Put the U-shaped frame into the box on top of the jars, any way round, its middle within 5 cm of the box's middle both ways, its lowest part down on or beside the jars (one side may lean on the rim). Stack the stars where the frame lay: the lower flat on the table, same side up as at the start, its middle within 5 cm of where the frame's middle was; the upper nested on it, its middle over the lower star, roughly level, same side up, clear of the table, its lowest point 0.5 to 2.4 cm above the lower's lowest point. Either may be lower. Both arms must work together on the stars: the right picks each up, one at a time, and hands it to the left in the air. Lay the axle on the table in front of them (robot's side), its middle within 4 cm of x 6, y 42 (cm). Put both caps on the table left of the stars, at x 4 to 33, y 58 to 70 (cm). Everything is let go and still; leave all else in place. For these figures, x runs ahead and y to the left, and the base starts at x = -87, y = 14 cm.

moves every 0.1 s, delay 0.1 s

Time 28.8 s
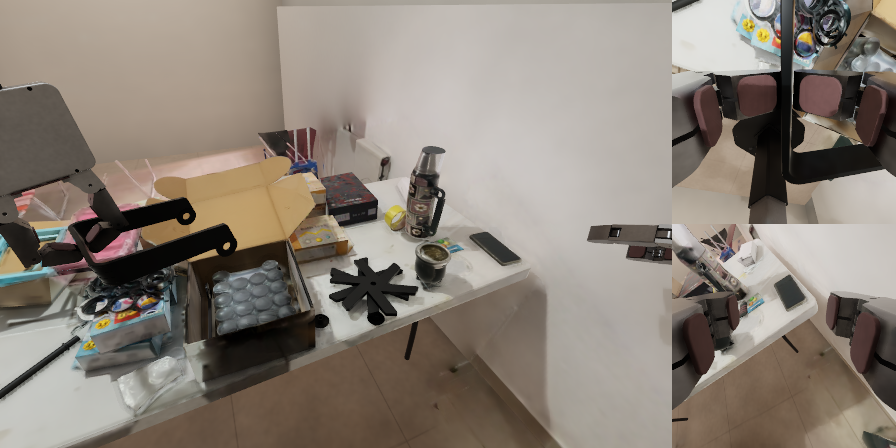C534 R659606393478556580591541496101e690589236 L396595361511599501574492567004e347513292 E500534

L539506530504519500500e533497520
L535505527504516500500e528498517
L530505522504514499500e523499513
L525505517503512499500e518500509
L518504512502508500500e515501508
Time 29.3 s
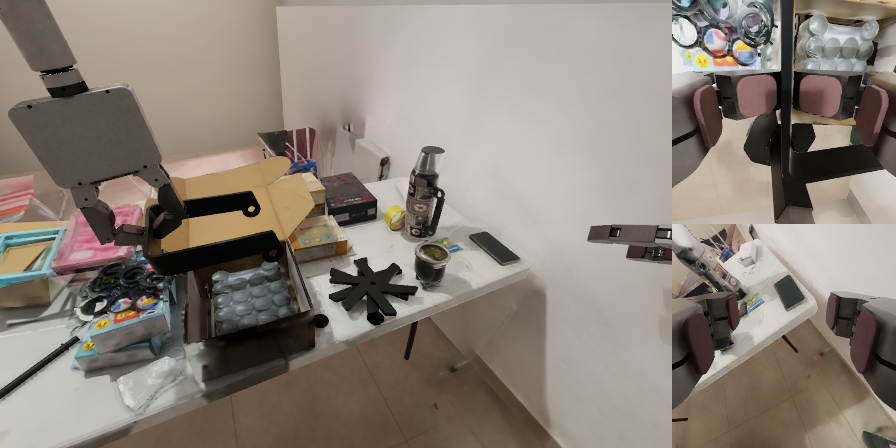C534 R659606393479556580591541496101e690589236 L415597376513599505591486538004e362512302 E500534

L509502508502504501500e508501504
L504501502e503500501
hold
hold
hold
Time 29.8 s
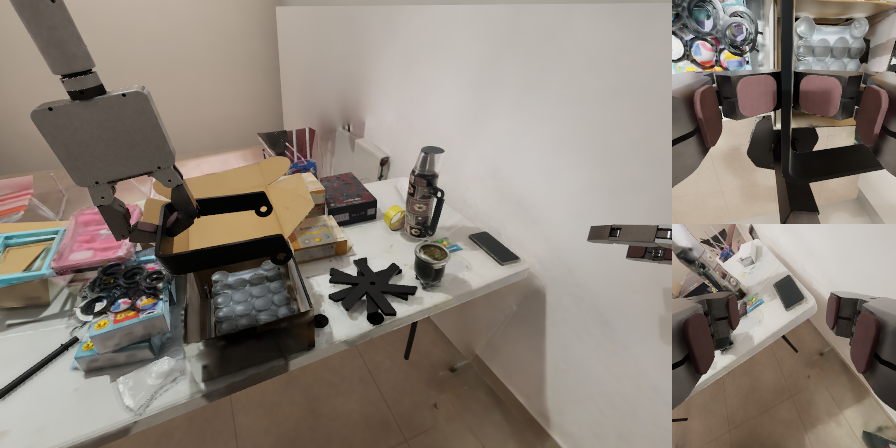C534 R658606393478556580591541496101e690589236 L418598379513599506593486533004e366513304 E500534

hold
L497535502498499504500e501511508
L491599500495499511500e504532522
L492610493495501512500e504536524
L497557492497502506500e502520512
L501510497
hold
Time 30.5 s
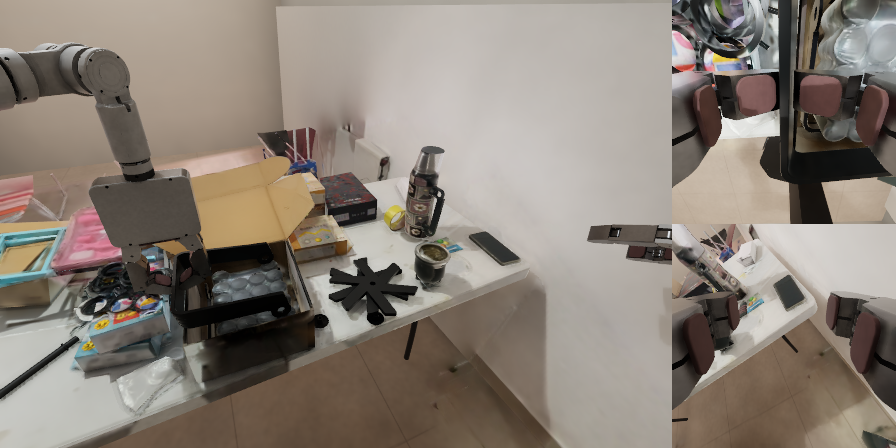C534 R659606393478556580591541496101e690589236 L415632377499600500594501533004e368523311 E500534

hold
hold
L500500500500500500540
L500500500500500500540
L500500500500500500513
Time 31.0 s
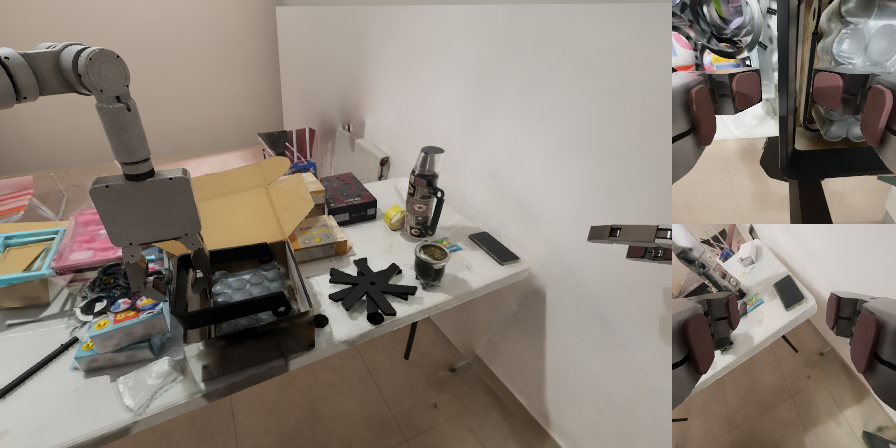C534 R658606393478556580591541496101e690589236 L416632377499600500594501533040e368523311 E500534

L500499500
hold
hold
hold
hold
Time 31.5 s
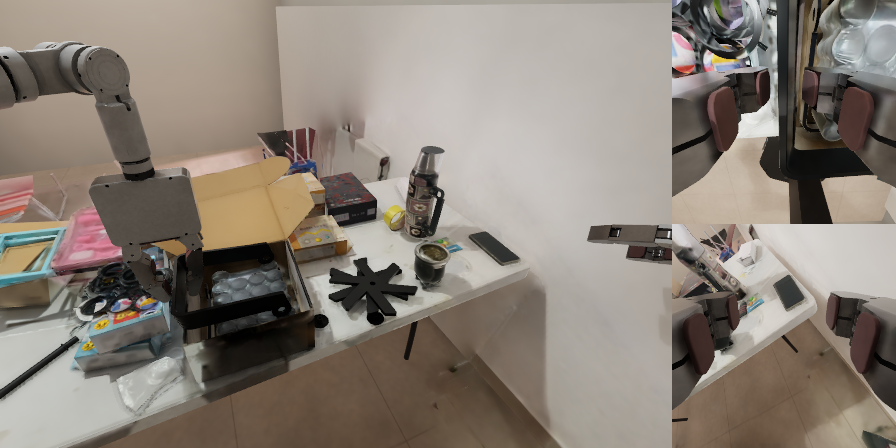C534 R658606393478556580591541496101e690589236 L416632377499600500594501533045e368523311 E500534

hold
hold
hold
hold
hold
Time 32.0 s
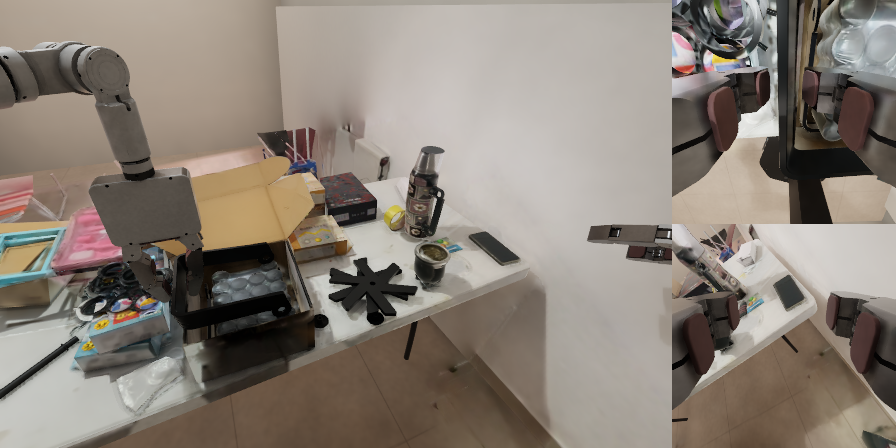C534 R658606393478556580591541496101e690589236 L416632377499600500594501533045e368523311 E500534

hold
hold
hold
hold
hold
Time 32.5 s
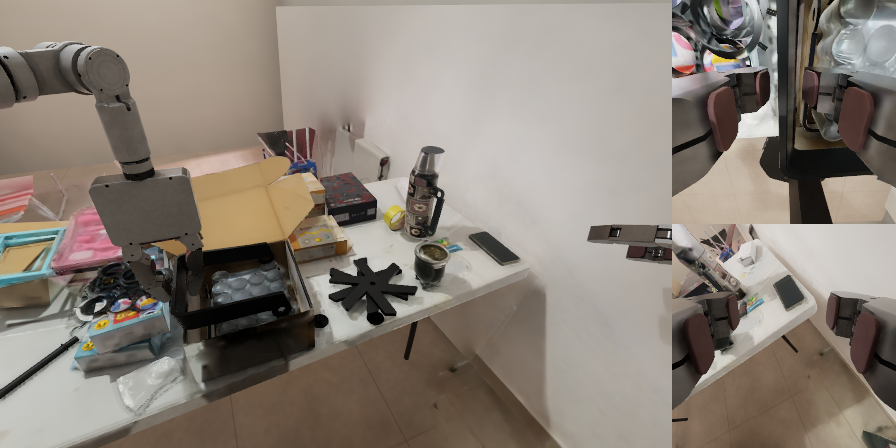C534 R658606393478556580591541496101e690589236 L416632377499600500594501533045e368523311 E500534

hold
hold
hold
hold
hold
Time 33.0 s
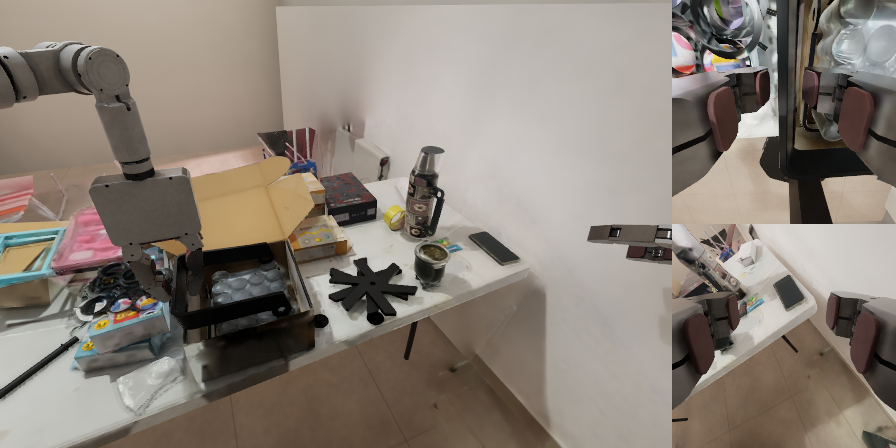C534 R658606393478556580591541496101e690589236 L416632377499600500594501533045e368523311 E500534

hold
hold
hold
hold
hold
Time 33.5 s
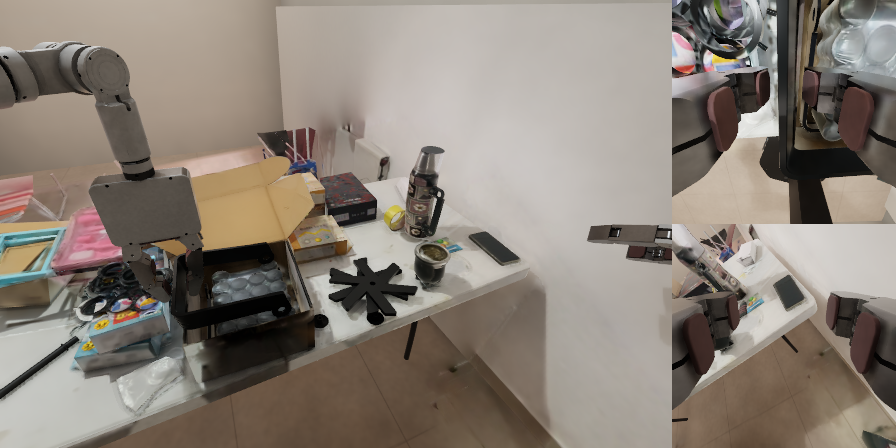C534 R658606393478556580591541496101e690589236 L416632377499600500594501533045e368523311 E500534

hold
hold
hold
hold
hold
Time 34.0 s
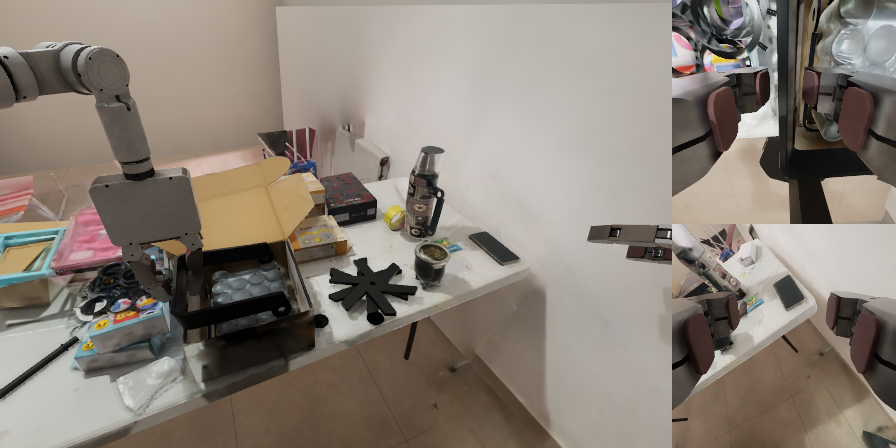C534 R658606393478556580591541496101e690589236 L416632377499600500594501533045e368523311 E500534

hold
hold
hold
hold
hold
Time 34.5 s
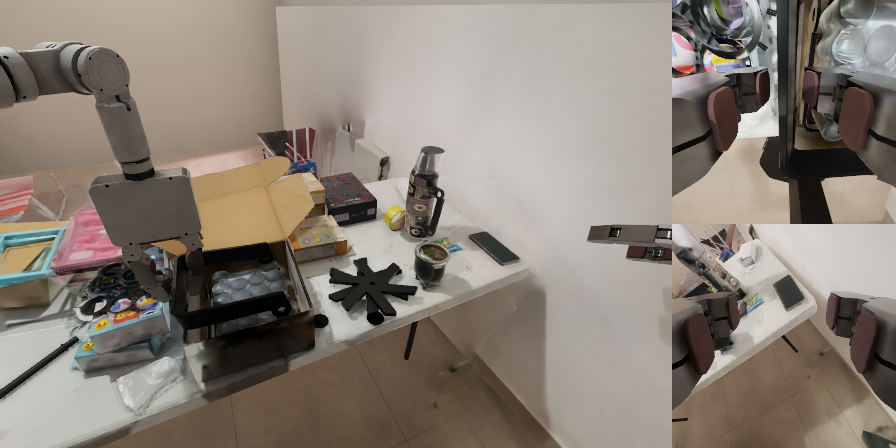C534 R658606393478556580591541496101e690589236 L416632377499600500594501533046e368523311 E500534

hold
hold
L499479502e505493498
L499437501e516480494
L501429499e518477493
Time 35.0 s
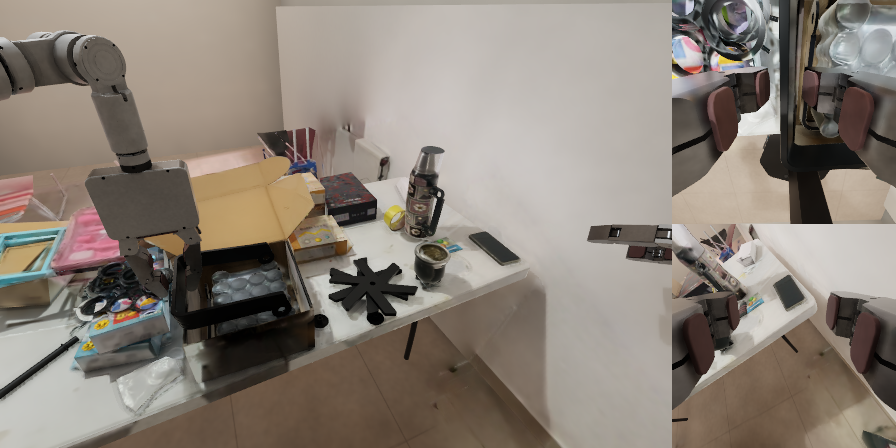C534 R658606393478556580591541496101e690589236 L415624378499600500594501533046e369521311 E500534

L503464503e509488496
L502493503
hold
hold
hold
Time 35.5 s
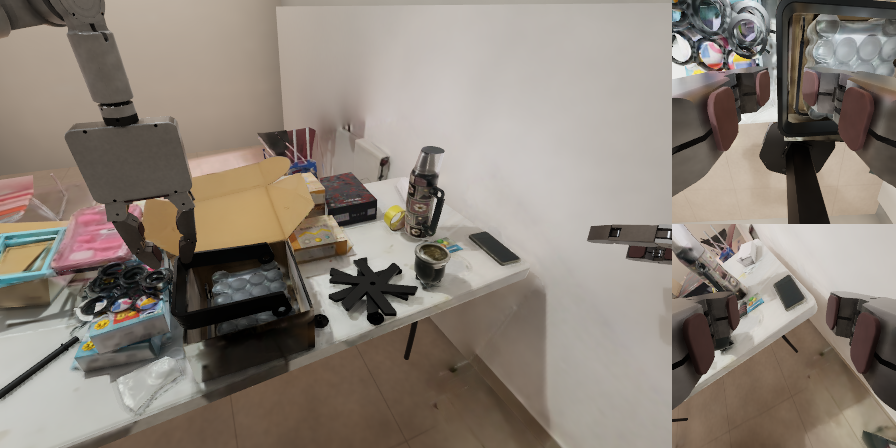C534 R658606393478556580591541496101e690589236 L416609378500600502594499533046e373516309 E500534

hold
hold
hold
hold
hold
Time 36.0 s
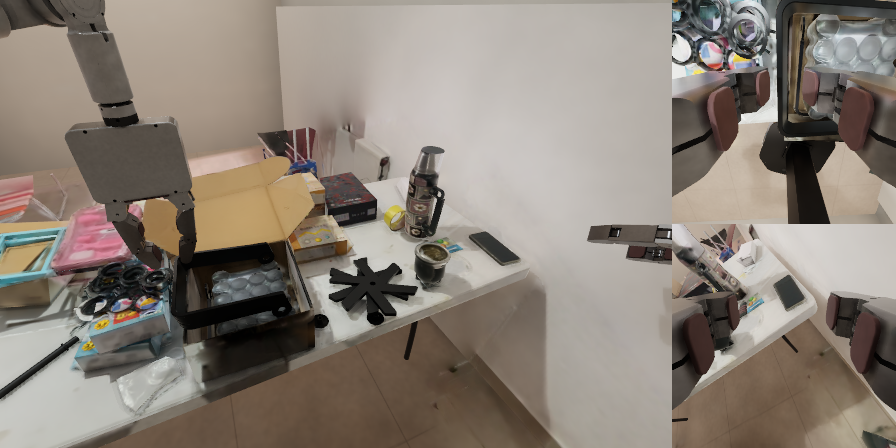C534 R658606393478556580591541496101e690589236 L416609378500600502594499533046e373516309 E500534

hold
hold
hold
hold
hold
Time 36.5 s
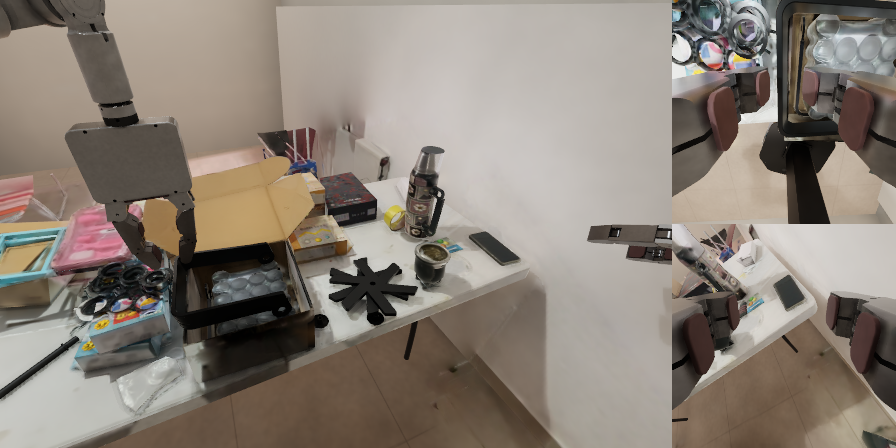C534 R658606393478556580591541496101e690589236 L416609378500600502594499533046e373516309 E500534

hold
hold
hold
hold
hold
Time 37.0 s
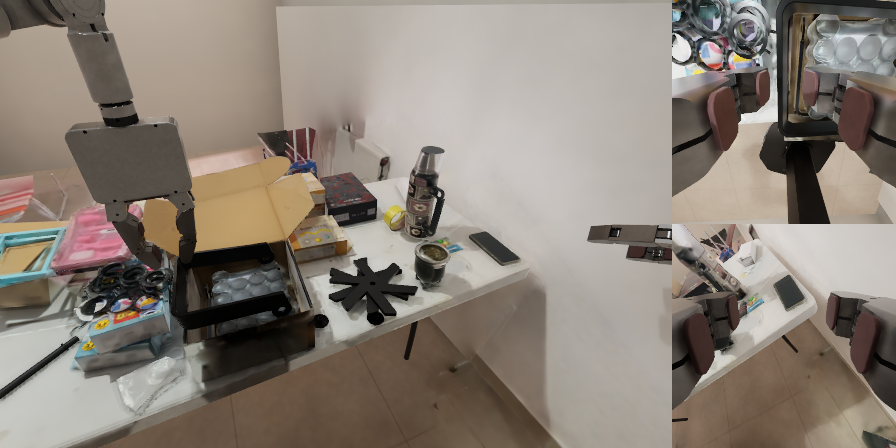C534 R658606393478556580591541496101e690589236 L416609378500600502594499533046e373516309 E500534

hold
hold
hold
hold
hold
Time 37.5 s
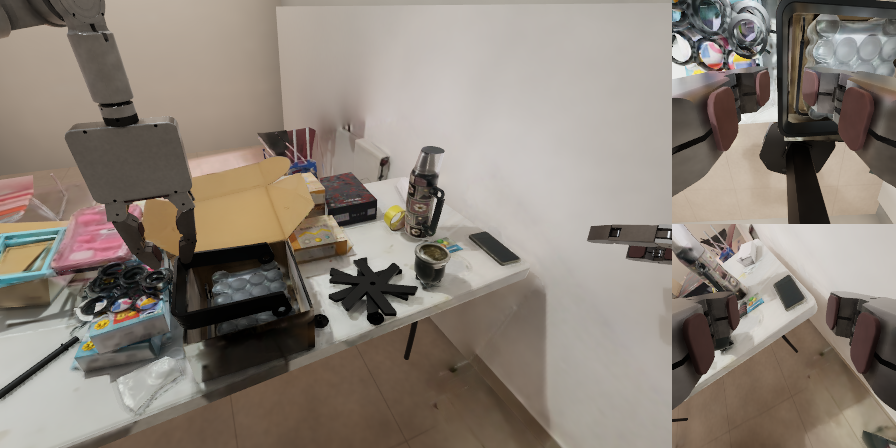C534 R658606393478556580591541496101e690589236 L416609378500600502594499533046e373516309 E500534

hold
hold
hold
hold
hold
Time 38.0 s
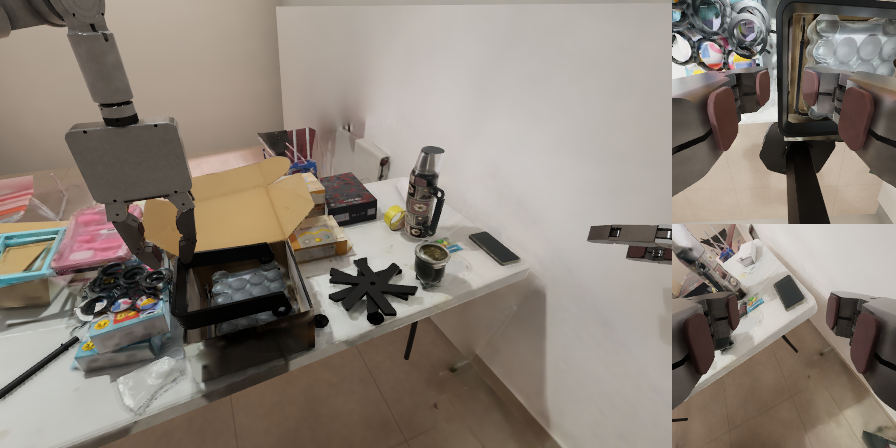C534 R658606393478556580591541496101e690589236 L416609378500600502594499533046e373516309 E500534

hold
hold
hold
hold
hold
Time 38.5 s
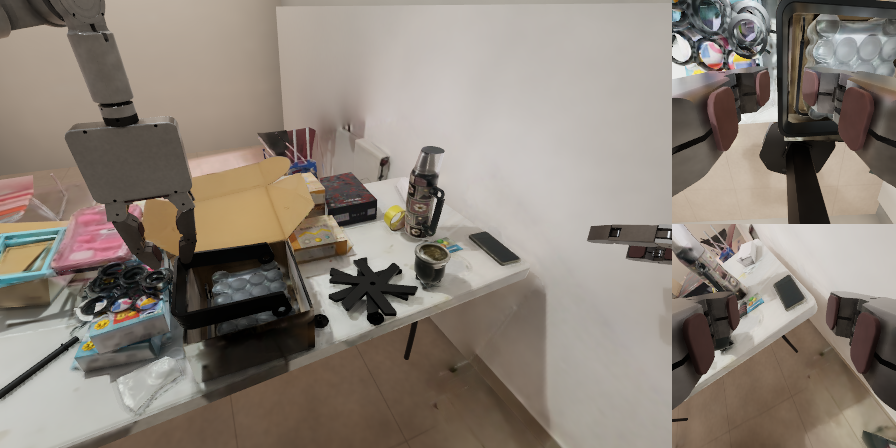C534 R658606393478556580591541496101e690589236 L416609378500600502594499533046e373516309 E500534

hold
hold
hold
hold
hold
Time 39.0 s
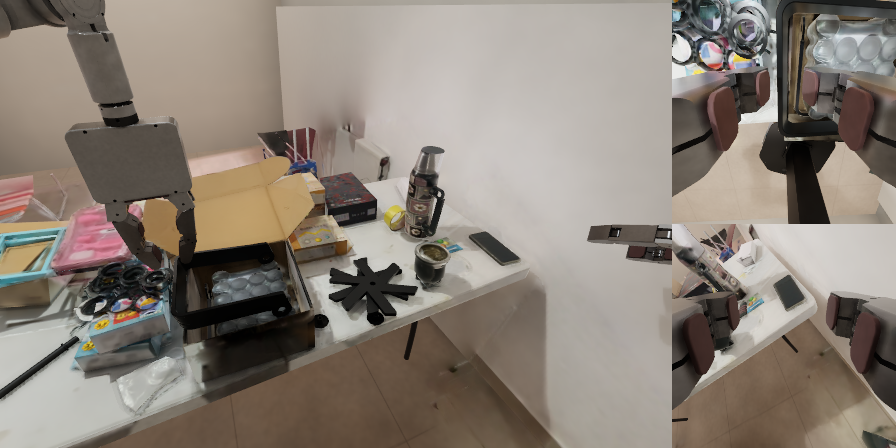C534 R658606393478556580591541496101e690589236 L416609378500600502594499533046e373516309 E500534

hold
hold
hold
hold
hold
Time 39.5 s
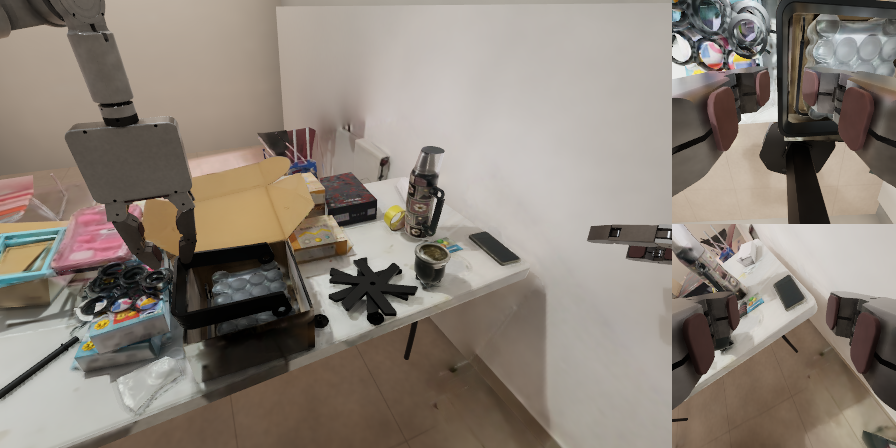C534 R658606393478556580591541496101e690589236 L416609378500600502594499533046e373516309 E500534

hold
hold
hold
hold
hold
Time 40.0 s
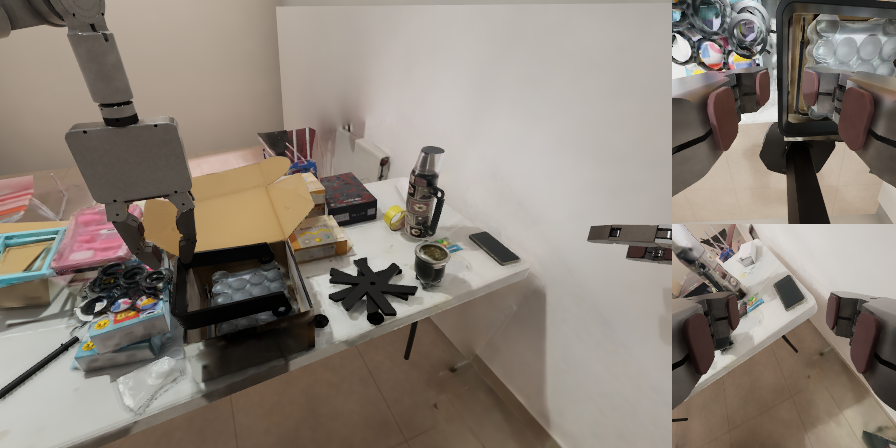C534 R658606393478556580591541496101e690589236 L416609378500600502594499533046e373516309 E500534

hold
hold
hold
hold
hold
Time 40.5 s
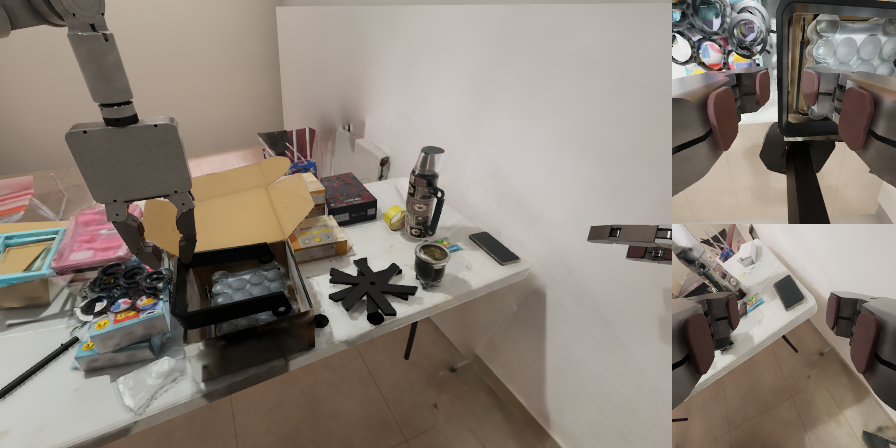C534 R658606393478556580591541496101e690589236 L416609378500600502594499533046e373516309 E500534

hold
hold
hold
hold
hold
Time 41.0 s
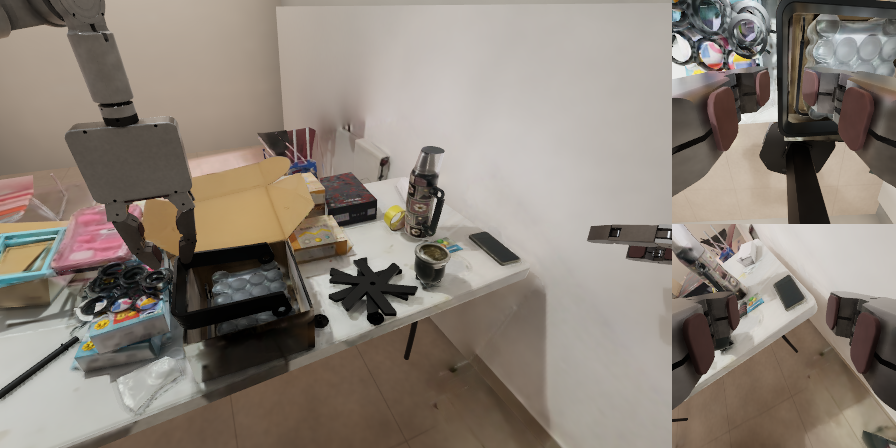C534 R658606393478556580591541496101e690589236 L416609378500600502594499533046e373516309 E500534

hold
hold
hold
hold
hold
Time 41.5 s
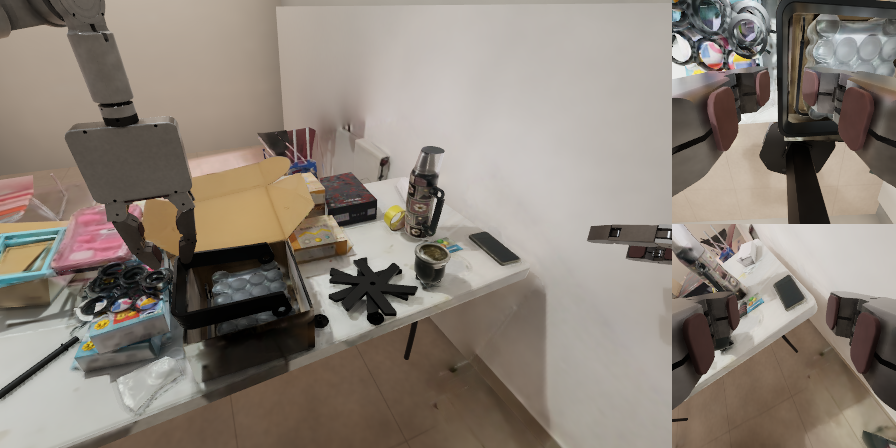C534 R658606393478556580591541496101e690589236 L416609378500600502594499533046e373516309 E500534

hold
hold
hold
hold
hold
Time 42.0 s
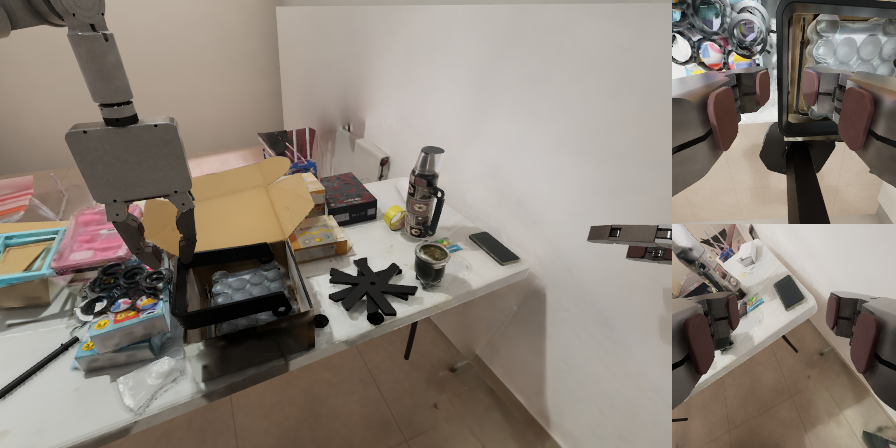C534 R658606393478556580591541496101e690589236 L416609378500600502594499533046e373516309 E500534

hold
hold
hold
hold
hold
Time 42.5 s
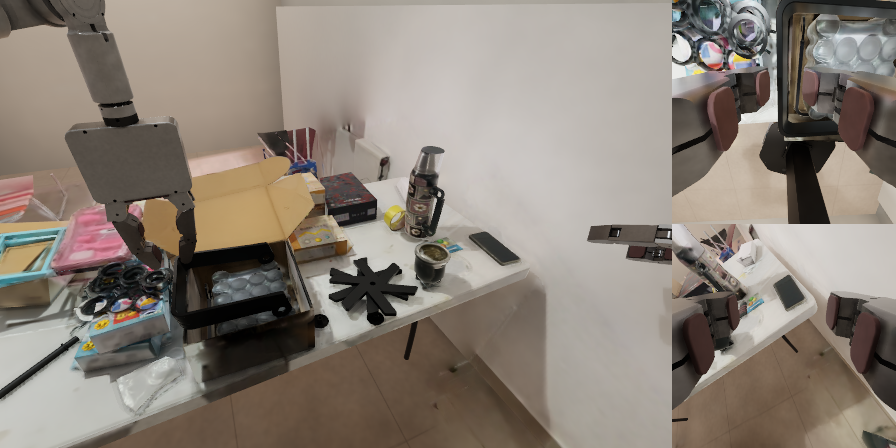C534 R658606393478556580591541496101e690589236 L416609378500600502594499533046e373516309 E500534

hold
hold
hold
hold
hold
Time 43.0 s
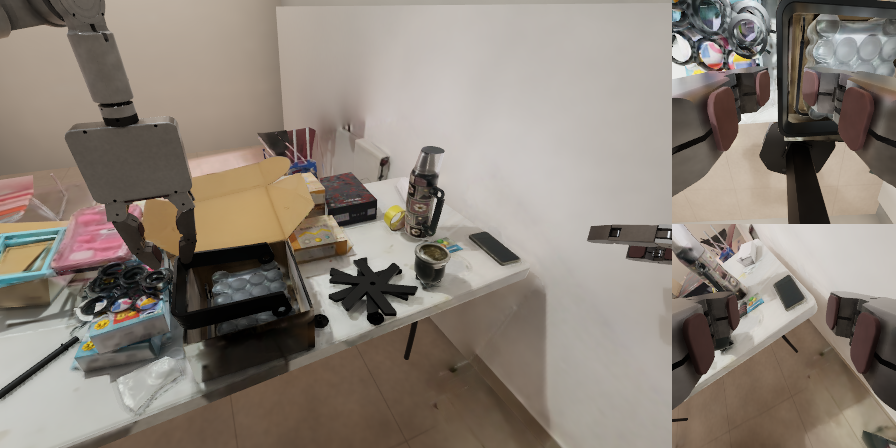C534 R658606393478556580591541496101e690589236 L416609378500600502594499533046e373516309 E500534

hold
hold
hold
hold
hold
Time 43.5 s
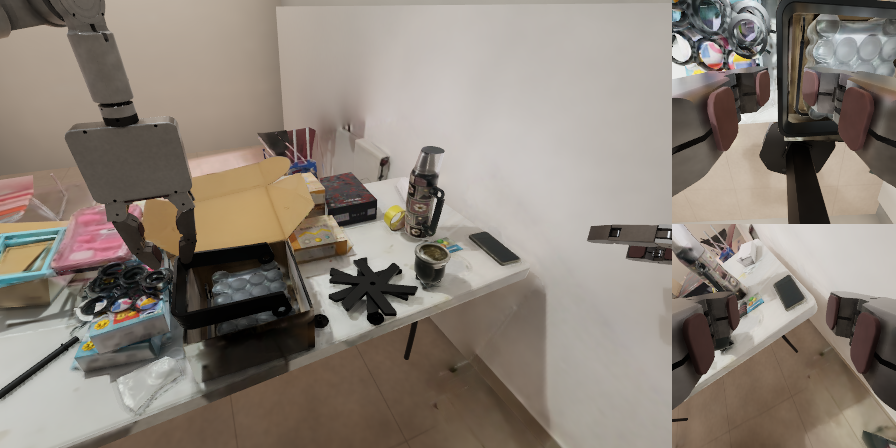C534 R658606393478556580591541496101e690589236 L416609378500600502594499533046e373516309 E500534

hold
hold
hold
hold
hold
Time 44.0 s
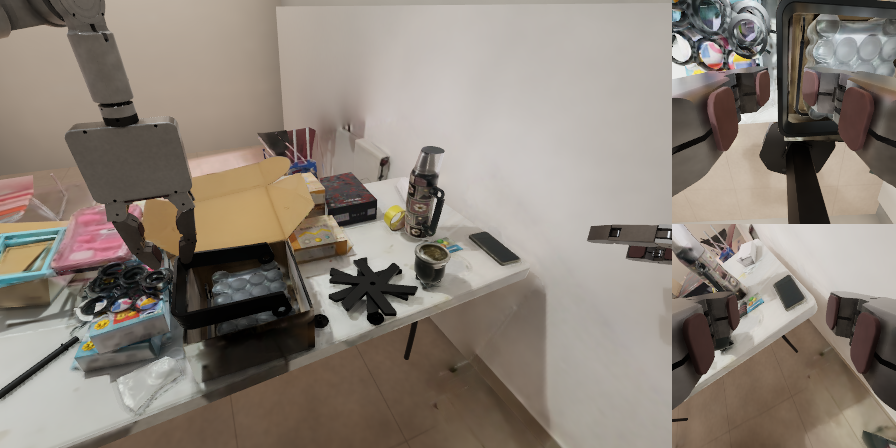C534 R658606393478556580591541496101e690589236 L416609378500600502594499533046e373516309 E500534

hold
hold
hold
hold
hold
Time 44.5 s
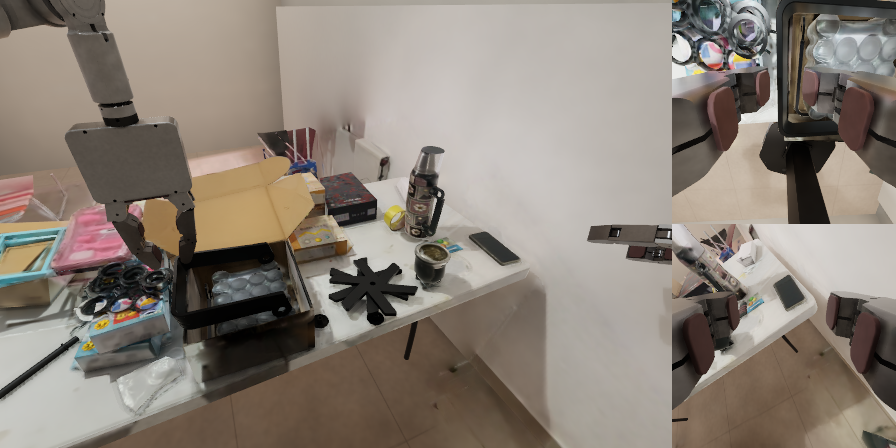C534 R658606393478556580591541496101e690589236 L416609378500600502594499533046e373516309 E500534

hold
hold
hold
L499499499500499500500e498500499
L495499498500496500500e495501499
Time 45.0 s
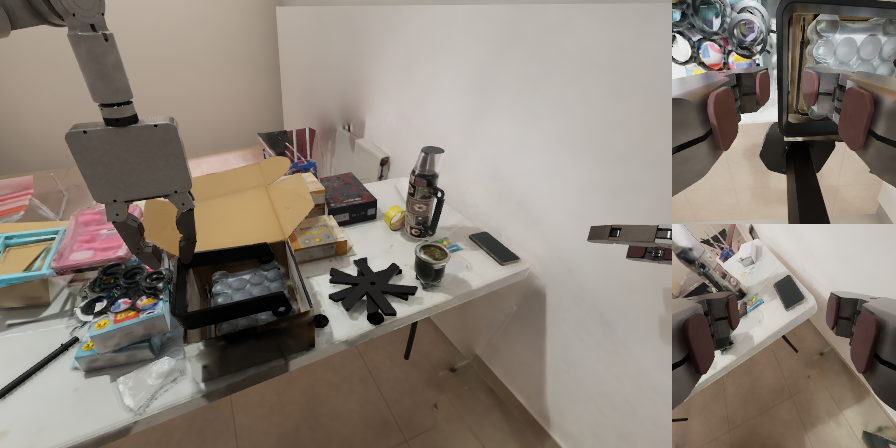C534 R658606393478556580591541496101e690589236 L416609378500600502594499533046e373516309 E500534

L490499497499492499500e491502498
L487498495499489499500e487503497
L481497494499485500500e484504496
L477497492499483500500e481505495
L475497491499481500500e477506493
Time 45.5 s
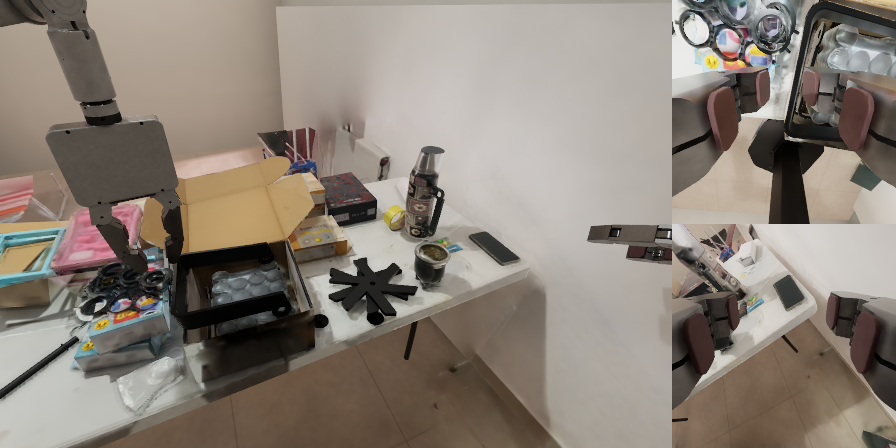C534 R658606393478556580591541496101e690589236 L409609376500600500586500552046e367517308 E500534

L472496490499478500500e476506492
L469496489499476500500e474507491
L467496488500475500500e472509490
L466496488500474500500e472510488
L465497488500473500500e473511488
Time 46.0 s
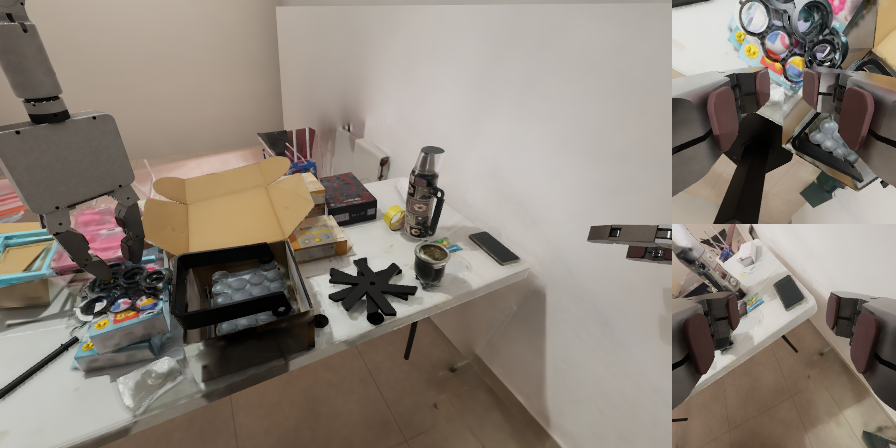C534 R658606393478556580591541496101e690589236 L392607369500600499554501584046e354521303 E500534

L464497487500473500500e474511487
L464497486500473500500e475511486
L463498487500472501500e476512486
L465498487500473501500e477513486
L467499487501474500500e478513485
